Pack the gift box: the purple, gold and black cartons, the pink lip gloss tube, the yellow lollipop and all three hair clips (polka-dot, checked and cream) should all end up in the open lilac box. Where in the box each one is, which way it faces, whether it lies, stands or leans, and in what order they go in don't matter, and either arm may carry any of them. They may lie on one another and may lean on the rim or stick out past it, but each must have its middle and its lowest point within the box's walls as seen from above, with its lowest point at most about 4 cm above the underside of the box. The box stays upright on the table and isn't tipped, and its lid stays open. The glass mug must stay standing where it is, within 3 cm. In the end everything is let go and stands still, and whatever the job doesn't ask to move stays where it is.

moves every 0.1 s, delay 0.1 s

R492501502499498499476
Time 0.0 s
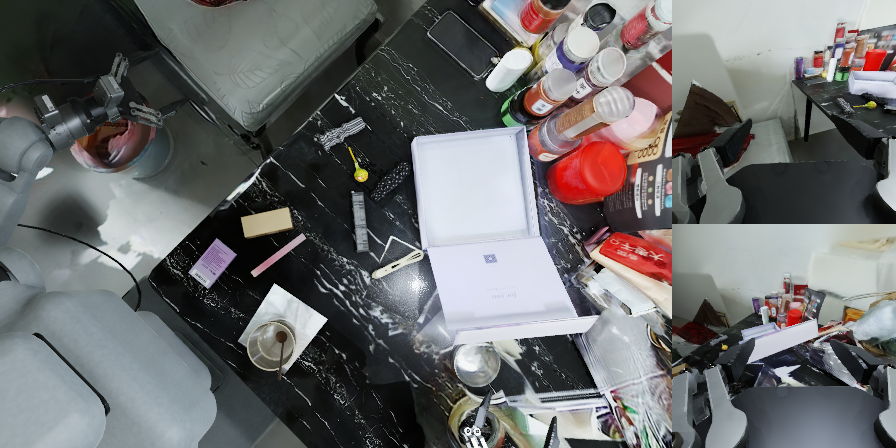C584 R568724210536526589592501462101e471739095 L427762348581528551553501415101e314771239

R484502503497495499476
R467504506494489497483e493478491
R455506509492484496500e493471489
R448510511490480495500
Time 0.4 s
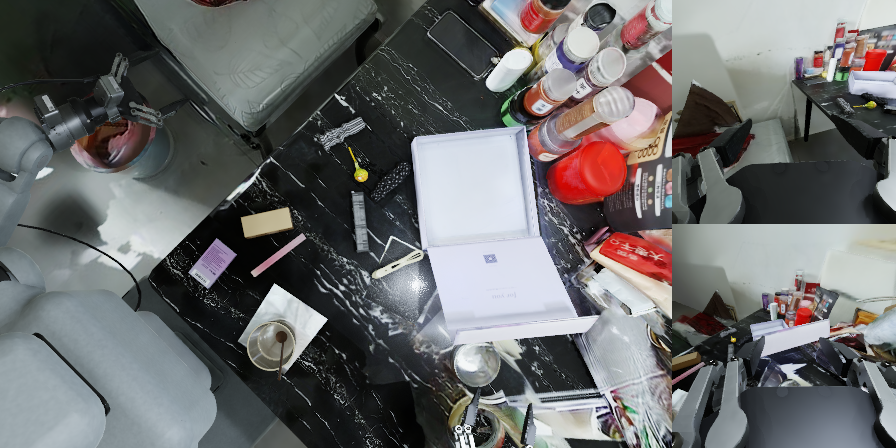C584 R558725211527530592596496473078e469735093 L427762348581528551553501415101e314771239

R448510511490479494500
R450510511490478495500
R451511511489477494500e515476499
R453513511490477493500e517475500
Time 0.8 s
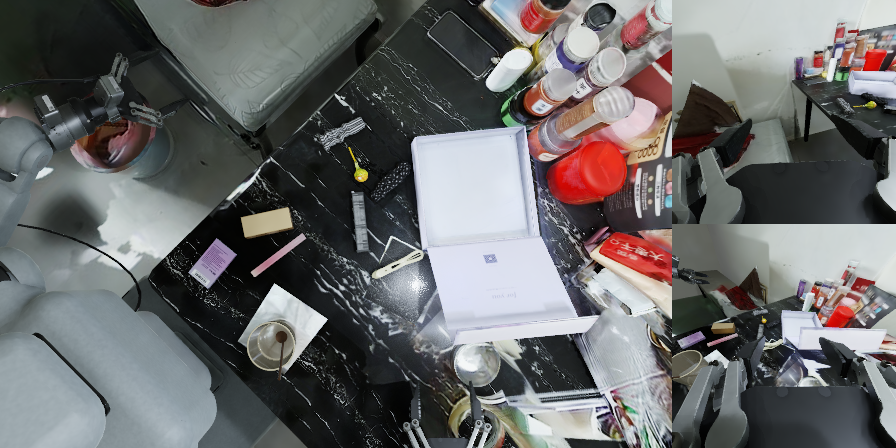C584 R536729216500543590599487506077e472728092 L427762348581528551553501415101e314771239

R452516511490477494500
R453517513490478494500
R454518516490477493500
R454519517491476492500
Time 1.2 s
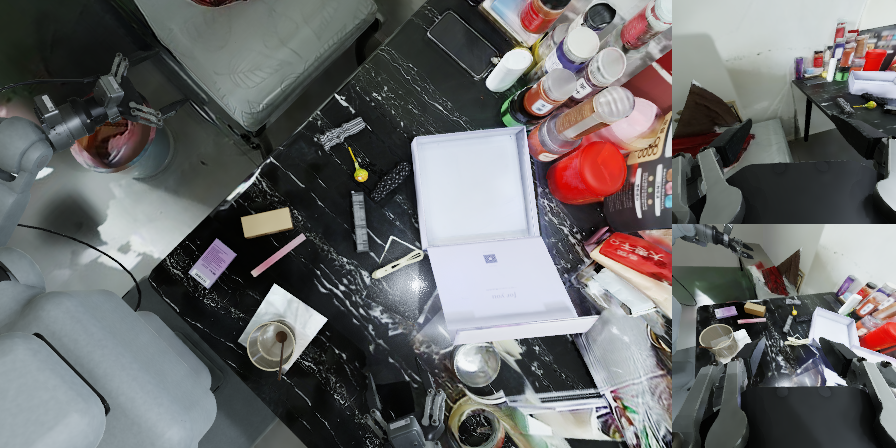C584 R517735221477556579590481540077e482720094 L427762348581528551553501415101e314771239

R454520518492477492500
R455521518492477492500
R455522519491476492500
R456522520492476491500
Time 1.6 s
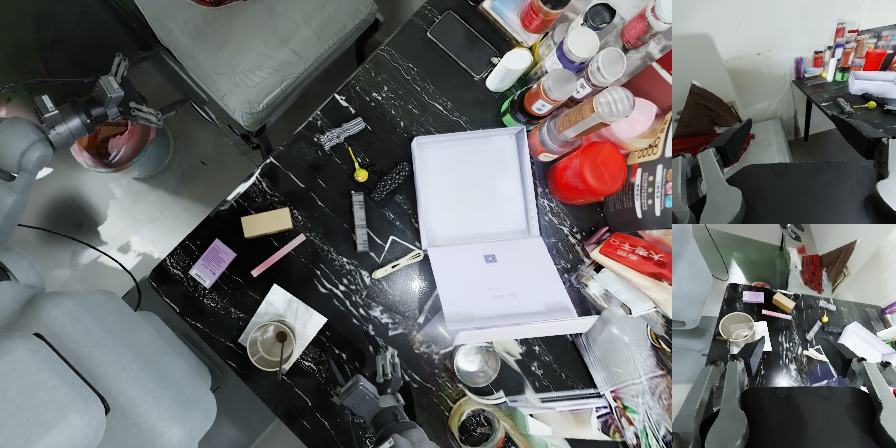C584 R499744229461569561568478570077e498715102 L427762348581528551553501415101e314771239

R457522520493476491500
R458522520493476491500
R459521521493476491500
R460520521494476490500
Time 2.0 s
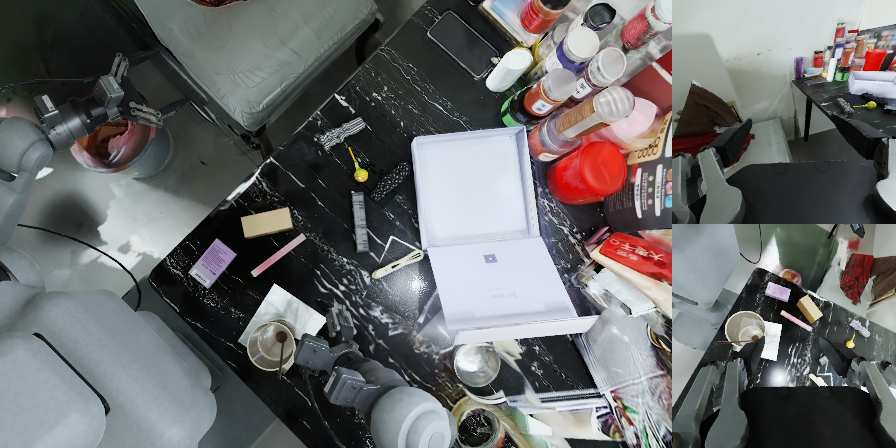C584 R482752238454580538537479590077e518708121 L427762348581528551553501415101e314771239

R462519521495476490500
R463518521495476490500
R464518521496476489500
R464517520497476489500
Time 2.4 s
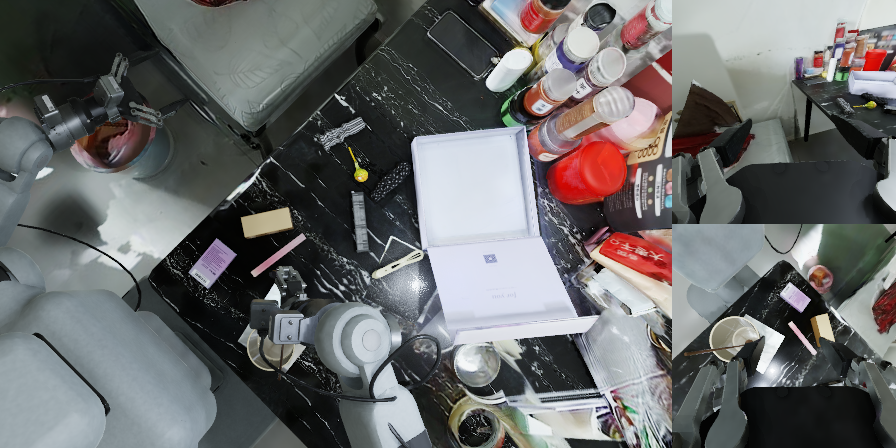C584 R466760247458589516500483598077e532700153 L427762348581528551553501415101e314771239

R465517519497476489500e500467584
R466519518498475489500e490463581
R468520517499476488500
R468522516500476489500
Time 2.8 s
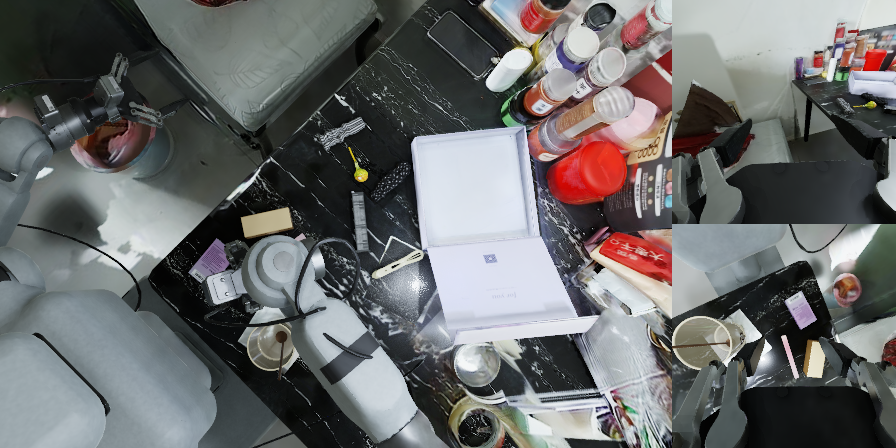C584 R451768255470595500463489592077e532689187 L427762348581528551553501415101e314771239

R467524515500476490500e467474571
R473526511500479491500e465474560
R481527508501481490500
R486526504501486493500
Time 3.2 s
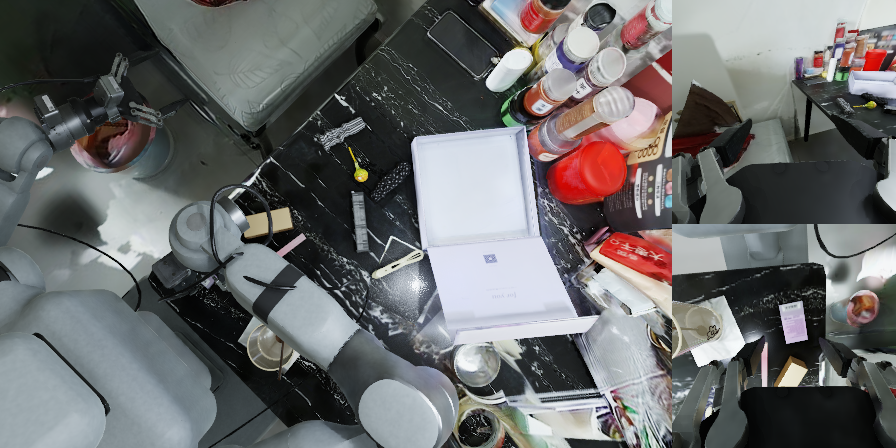C584 R439778261486599493433496574077e521680214 L427762348581528551553501415101e314771239

R489523500500489495500
R495517499500493497500e485496517
R496512498500496498500e489495511
R500506499
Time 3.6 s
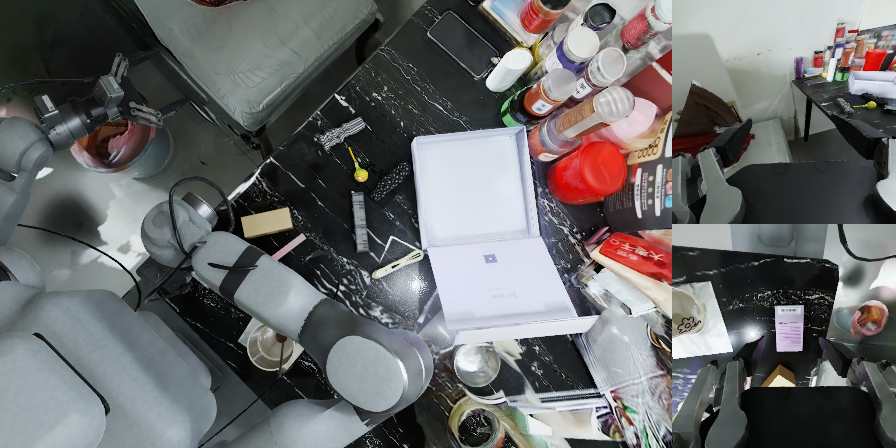C584 R435786261493599492423500564077e514680225 L427762348581528551553501415101e314771239

R500503499
hold
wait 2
R499507500
R499513500
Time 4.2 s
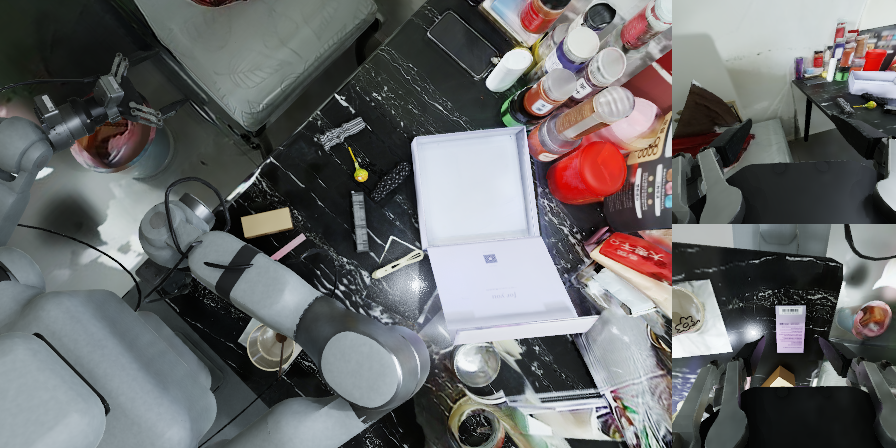C584 R435788261494600492423500564077e512680226 L427762348581528551553501415101e314771239

R499520498
R500524499
R500522498
R500518499e503521506
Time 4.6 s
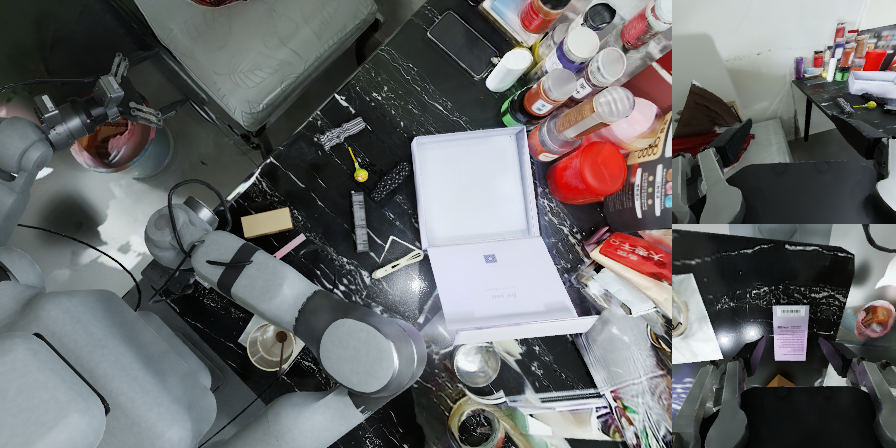C584 R435795261494600492423500563077e512683229 L427762348581528551553501415101e314771239

R500512500e504520504
R498507499
R500502501
hold
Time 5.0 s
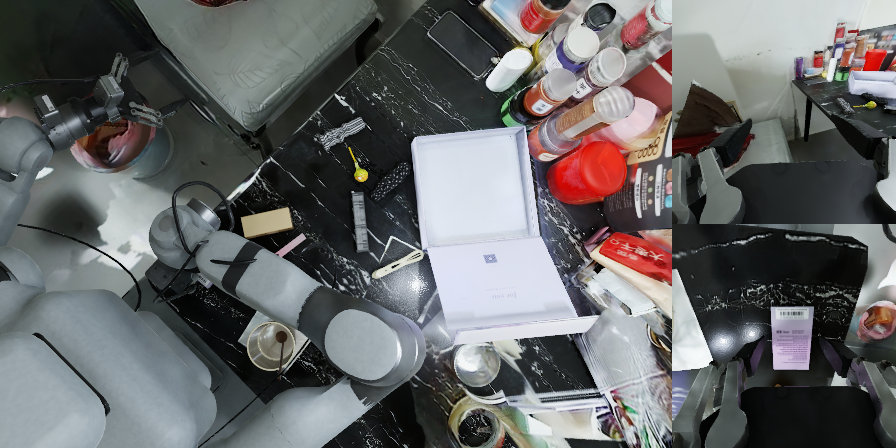C584 R434800261494600492423500563077e513689230 L427762348581528551553501415101e314771239

hold
hold
R500501500500500500460
R500500500500500500460
R500500500500500500461
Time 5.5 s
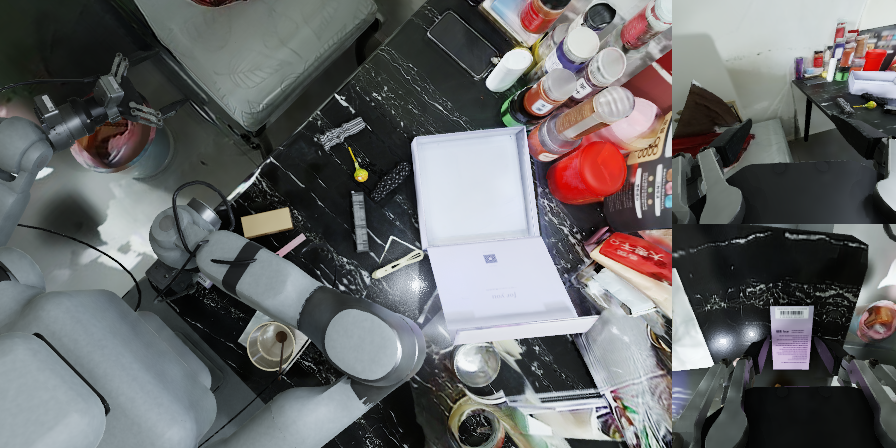C584 R434800261494600492423500563059e513689230 L427762348581528551553501415101e314771239

R500500500500500500476
R500500500500500500476
R500500500500500500476
R501492500
R503484500
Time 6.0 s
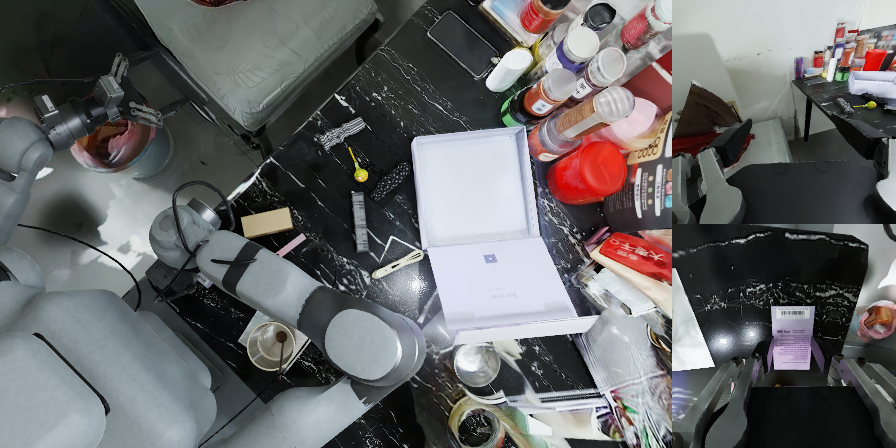C584 R434800261494599492423501563052e513688229 L427762348581528551553501415101e314771239

R516471506500502500490
R528462510500504500490
R544464518502507500490
R552471520502508501490
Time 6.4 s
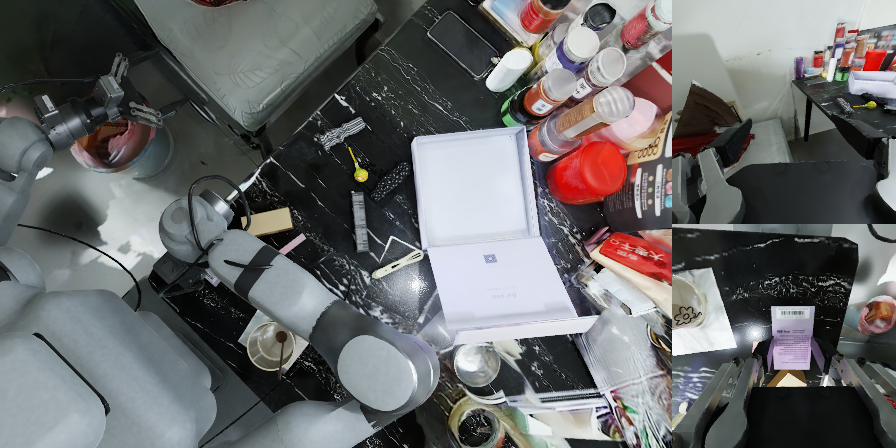C584 R443788263494599491425501566052e517683222 L427762348581528551553501415101e314771239

R558479520501510501490e513479461
R560483521501512500490e507477466
R563485522502513499490
R562487520501513500490
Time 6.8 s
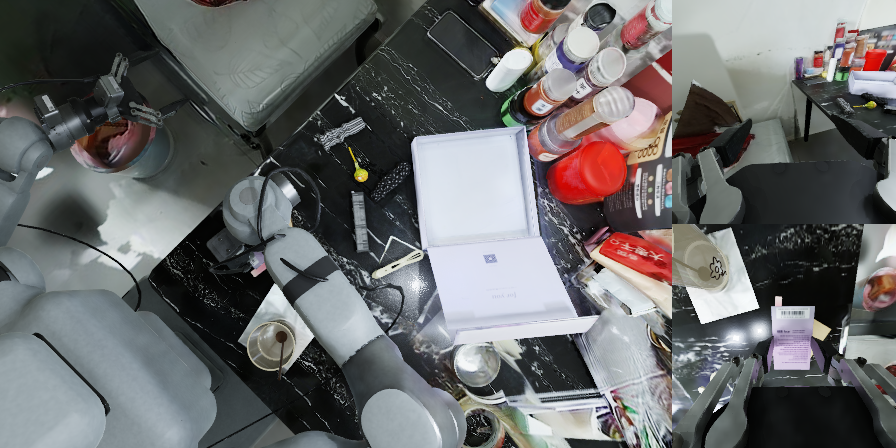C584 R466780271491599494435499576052e523676207 L427762348581528551553501415101e314771239

R561488520501513501490e502489480
R561488521502514501490e498485485
R564487521502514499490
R563488520501514500490
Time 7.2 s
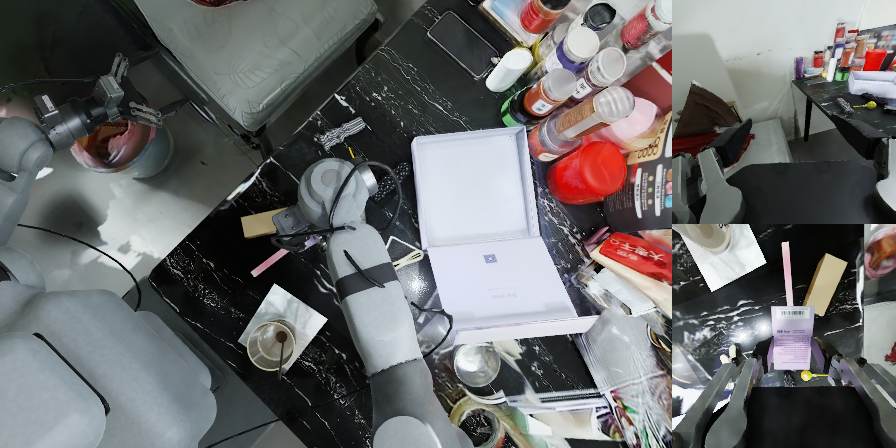C584 R491775278490599497450497587052e525673199 L427762348581528551553501415101e314771239

R562488520501514500490
R563489521501514500490e495493505
R562489521502514500490e492491510
R566487521502513499490
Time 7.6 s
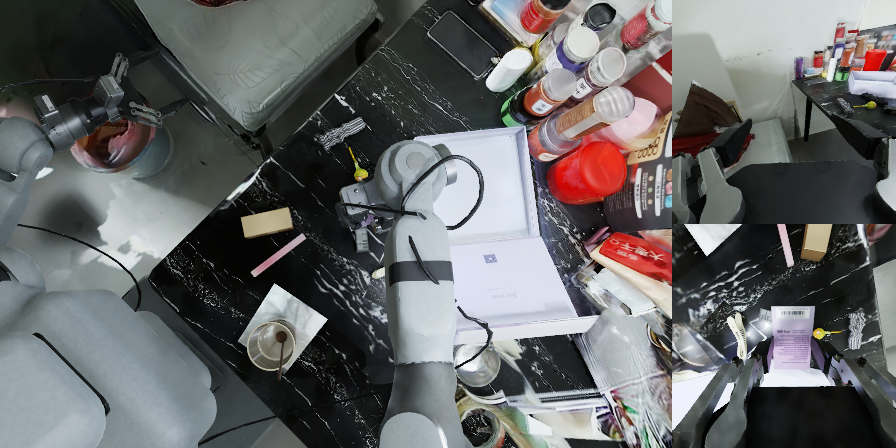C584 R516771286488599500467496594052e525674200 L427762348581528551553501415101e314771239

R564496520501512500490
R563506521501512500490
R552523517501510500490e496519528
R544533514501509500490e496523527
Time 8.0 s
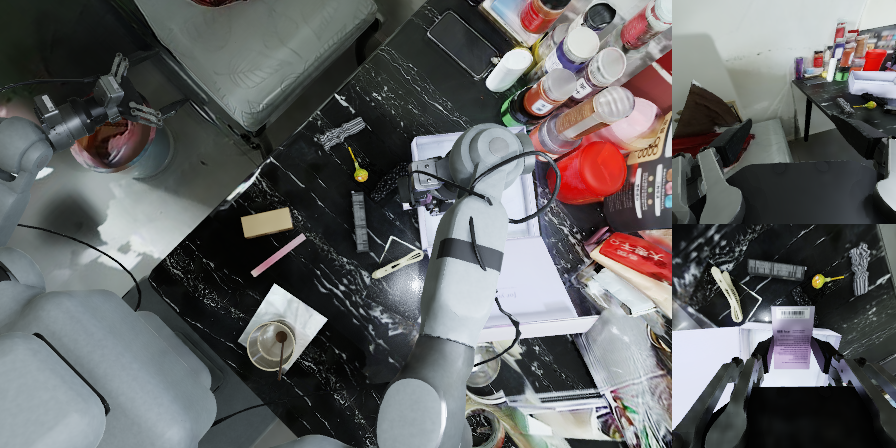C584 R540771294488599504483494598052e524678207 L427762348581528551553501415101e314771239

R531540508500506499490
R520542506500505500490
R509538503
R504534502
